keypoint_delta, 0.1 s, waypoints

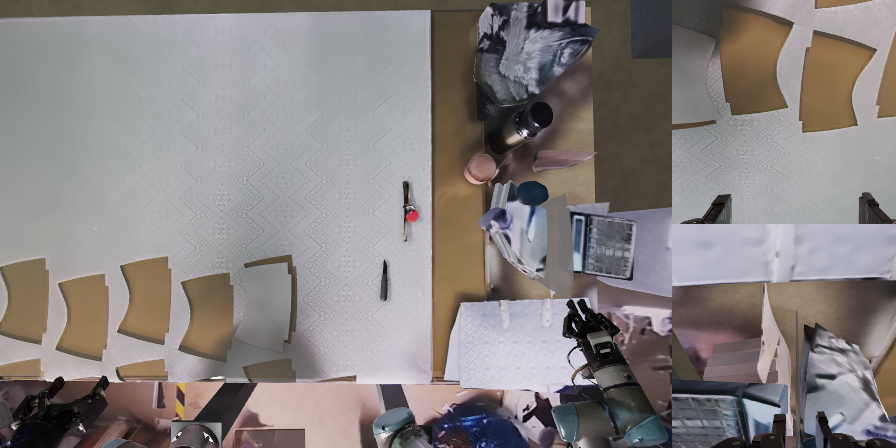R 612 985 -184, -4 64 76, -100 -3 -2, 24. L -538 726 -292, 0 88 48, -100 1 -2, 88. Camera 1150, -3 100 3, 100 3 0

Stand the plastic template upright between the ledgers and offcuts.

R500478475507499500498500500
